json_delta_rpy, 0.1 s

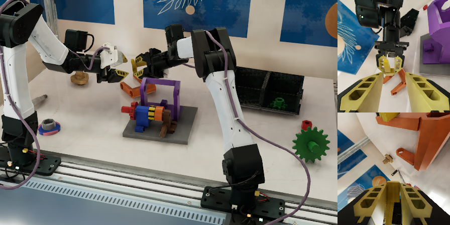R 456 127 103, 8 89 -44, -62 -30 -72, 23. L 392 144 138, 60 -74 -30, -70 -31 -65, 41. Camera -816 -344 756, 82 23 -52, 27 -96 0

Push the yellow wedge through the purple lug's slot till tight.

{"right": {"grip": 0.00}, "left": {"position": {"x": 2.5, "y": -2.5, "z": -0.5}, "rotation": {"roll": -0.2, "pitch": 0.0, "yaw": -0.2}, "grip": 0.43}}
